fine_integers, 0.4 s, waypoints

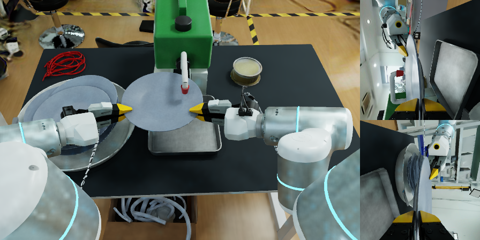R 634 -22 171, 30 91 -30, 13 27 95, 4. L 644 170 165, 43 -88 -23, -10 20 -97, 3. Camera 57 38 845, 63 -2 -78, -2 -100 1
63426,-2231,17082,4250,23720,17493,358,64448,17006,16498,-5118,22075,-17494,316

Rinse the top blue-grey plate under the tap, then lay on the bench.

63776,-5099,16270,4346,23730,17340,0,64215,14046,16056,-5037,22088,-17584,0
